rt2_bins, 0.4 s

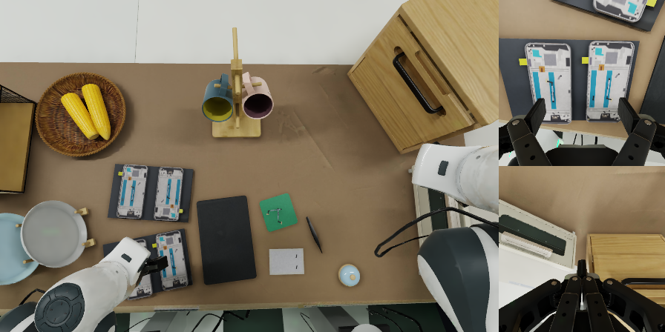R 536 -373 330, 16 -30 -94, 87 49 0, 0. L 328 287 99, 0 -1 -100, 19 -98 1, 88. Camera 468 28 873, 16 -4 -99, -2 -100 3

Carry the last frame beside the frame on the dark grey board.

0 128 128 128 128 128 128 255 128 128 128 129 128 127 0
